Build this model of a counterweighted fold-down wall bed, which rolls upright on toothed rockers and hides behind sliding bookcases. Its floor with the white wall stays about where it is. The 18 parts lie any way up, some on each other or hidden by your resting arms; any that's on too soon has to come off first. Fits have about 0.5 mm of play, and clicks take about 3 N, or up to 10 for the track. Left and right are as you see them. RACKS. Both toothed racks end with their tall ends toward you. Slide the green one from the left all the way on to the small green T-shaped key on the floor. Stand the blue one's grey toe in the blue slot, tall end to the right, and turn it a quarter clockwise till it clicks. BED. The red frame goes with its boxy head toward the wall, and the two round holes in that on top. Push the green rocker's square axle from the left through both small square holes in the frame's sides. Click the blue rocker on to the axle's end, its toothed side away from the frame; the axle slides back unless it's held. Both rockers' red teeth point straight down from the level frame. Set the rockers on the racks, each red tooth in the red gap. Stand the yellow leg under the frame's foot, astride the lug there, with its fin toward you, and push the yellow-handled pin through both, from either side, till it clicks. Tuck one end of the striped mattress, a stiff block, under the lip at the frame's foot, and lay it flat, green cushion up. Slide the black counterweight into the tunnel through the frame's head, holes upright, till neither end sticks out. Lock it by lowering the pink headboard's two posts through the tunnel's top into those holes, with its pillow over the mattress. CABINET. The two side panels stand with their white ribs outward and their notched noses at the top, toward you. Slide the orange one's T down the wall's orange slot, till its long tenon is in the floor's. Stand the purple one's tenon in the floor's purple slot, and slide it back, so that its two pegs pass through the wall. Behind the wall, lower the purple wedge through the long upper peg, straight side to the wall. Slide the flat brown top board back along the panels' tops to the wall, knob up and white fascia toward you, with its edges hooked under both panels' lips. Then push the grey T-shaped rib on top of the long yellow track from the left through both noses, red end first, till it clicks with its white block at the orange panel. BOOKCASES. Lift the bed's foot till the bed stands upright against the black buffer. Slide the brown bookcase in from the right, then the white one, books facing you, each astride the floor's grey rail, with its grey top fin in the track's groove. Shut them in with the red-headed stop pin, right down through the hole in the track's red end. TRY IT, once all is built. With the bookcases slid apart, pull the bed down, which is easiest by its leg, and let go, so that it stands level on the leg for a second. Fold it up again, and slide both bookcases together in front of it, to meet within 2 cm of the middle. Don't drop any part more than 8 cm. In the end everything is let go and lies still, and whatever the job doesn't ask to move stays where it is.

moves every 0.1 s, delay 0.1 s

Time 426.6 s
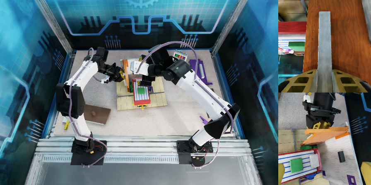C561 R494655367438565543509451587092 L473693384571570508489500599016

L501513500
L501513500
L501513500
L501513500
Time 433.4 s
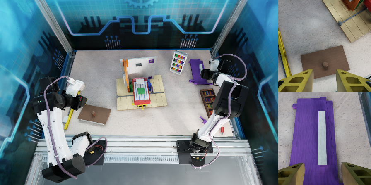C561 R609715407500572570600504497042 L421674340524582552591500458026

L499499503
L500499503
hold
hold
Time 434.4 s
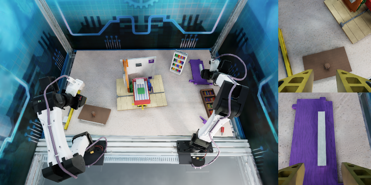C561 R610717408500572569600504496042 L420674341524581553591501458026

R500519532503500499500
R498509532504500498500
R499499530506500497500
R500496526505501497500
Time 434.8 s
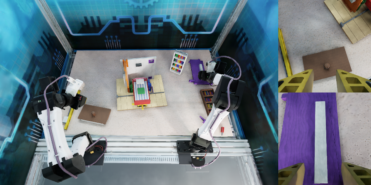C561 R609727413498574568600507497042 L420674341524581553591501458026

R501498522504501497500
R501500519503501497500
R501501517502501497500
R501499516502501497500
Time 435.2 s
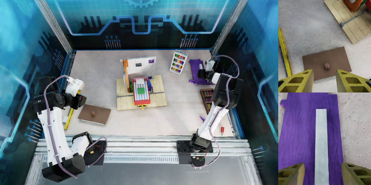C561 R609729417497572569600507497042 L420674341524581553591501458026

R501498516502501497500
R501498516502501497500
R501500516502500497500
R501499514502500497500
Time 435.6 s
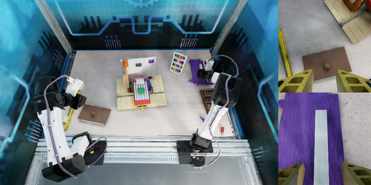C561 R609730419497572569600507497042 L420674341524581553591501458026

R500497511502501496500
R500497509502501497500
R500497508501501497500
R500497508501501497500
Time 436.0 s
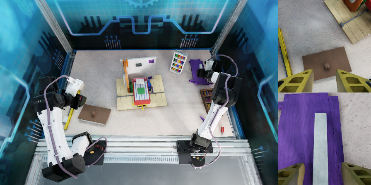C561 R609730420497572570600507497042 L420674341524581553591501458026

R500498508501501497500
R500497507
R501497505
R502497503
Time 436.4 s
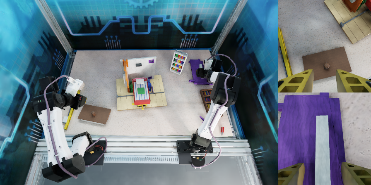C561 R609730421499572570600505497042 L420674341524581553591501458026

R502498502
R501499501
hold
hold
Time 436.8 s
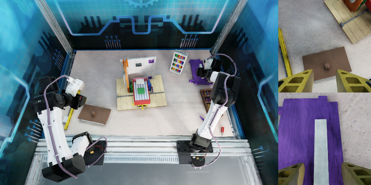C561 R609730422500571570600504496042 L420674341524581553591501458026

hold
R500500500500499500460
R500500500500500500460
R500500500500500500481
R500500499500500500485
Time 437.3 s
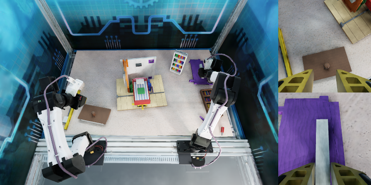C561 R609730422500571570600504496016 L420674341524581553591501458026

R500500499500500500485
R500500499500500500485
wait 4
R500493498499500501490 L504498513502505505511
R499487497 L508496526504510509511
R498477495498501503490 L526492548508518513529
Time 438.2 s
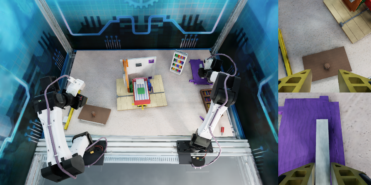C561 R609730422500571570600504496016 L422674342524582552589502455033

R496468492497502505490 L538487563513522516524
R494462485496505508490 L554479568519523515532
R492457479495507511490 L561475566523521513520
R490455475496508512490 L568472555525518510523
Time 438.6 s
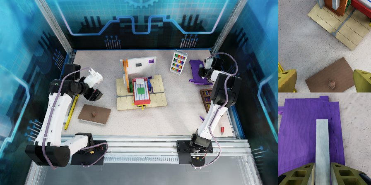C561 R608728420499574567599508494016 L438677357529584546570514430074

R488456474496508513490 L574471549525516507514
R484460469495508515490 L574473538523513503507
R481466464493509516490 L572474531521511501500
R477470457491509519490 L575473521521510498500
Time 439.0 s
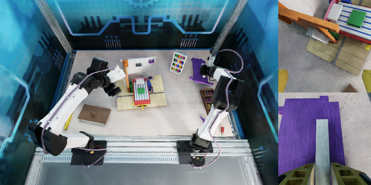C561 R606717415497576565597517484016 L464675366534579550547532418092

R475471452490510520490 L581472514521511497500
R473472449490511521490 L578473506519510495500
R474472449490511520490 L572474502517508494500
R474475450490511520490 L553476501513505493500
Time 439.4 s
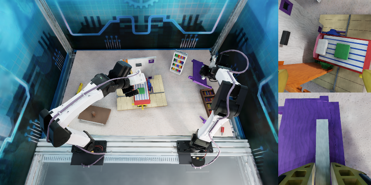C561 R602710404493580559592529472016 L490674365543573553531543415092

R475477451490511519490 L539477502511503493500
R475480450489511519490 L522478507508500494500
R475481449489511519490 L513478510507498494500
R474481445488512519490 L508479511506497494500
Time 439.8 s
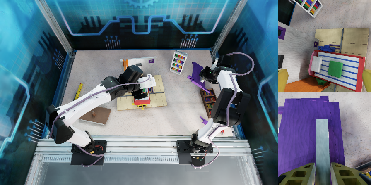C561 R596704394488583554583538459016 L501673362548570553526547416092

R472481442487513520490 L507481510506497495500
R471481439486513520490 L506482510505497495500
R469482438486514520490 L506482509505498495500
R469485437485514520490 L506484508504498495500
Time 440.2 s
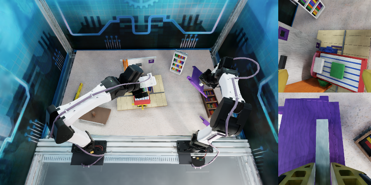C561 R591699381483586549571545446016 L502672363548568555528548417092

R469487437485514520490 L504490505503499497500
R469489438485514520490 L502496503
R469490438485514520490
R460488446482515523490
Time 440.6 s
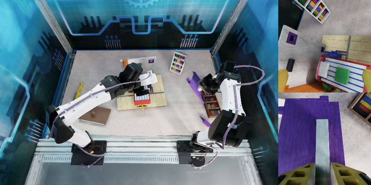C561 R585694367478588543557547433016 L503668365549564558530550419092

R452485454480515526490
R437484484477514531490
R425480512476512535490
R416480530473512535490
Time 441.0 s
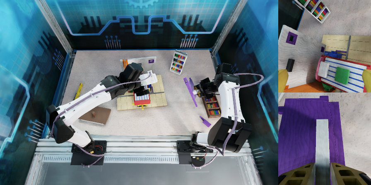C561 R573692361466588533537545419016 L503668365549565558530550419092

R413485533470512534490
R411490521466512530490
R411490514465512527490
R419492503465510522490
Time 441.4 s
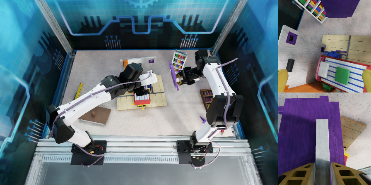C561 R547691377445582516521532408016 L503668365549565558530550419092

R427494497466509519490
R446494490471507514490
R461494486476505511490
R478491484483503508490
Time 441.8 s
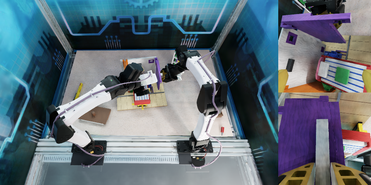C561 R525693382434575501513512402016 L503668365549565558530550419092

R488489484487502506490
R494488485490501505490
R495489485491500505490
R495490484491500505490
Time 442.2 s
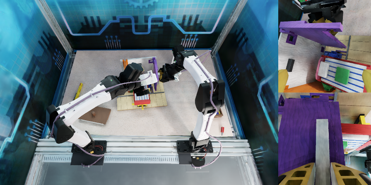C561 R522693382433574499509507401016 L503668365549565558530550419092

R495490484491499505490
R496491485492499504490
R498494487493499502490
R499498489494499501490
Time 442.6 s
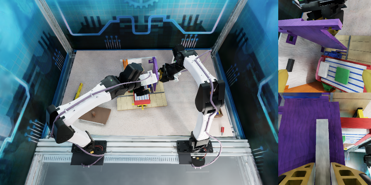C561 R521691380430571496509504401016 L503668365549565558530550419092

R500500492496500500490
R500500496
hold
hold
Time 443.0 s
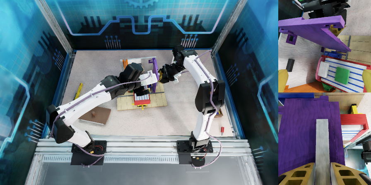C561 R521691378429571493510499400016 L503668365549565558530550419092

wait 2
R497506505
R495510508501499499490
R494513511
R495511512
R497509513503500499490
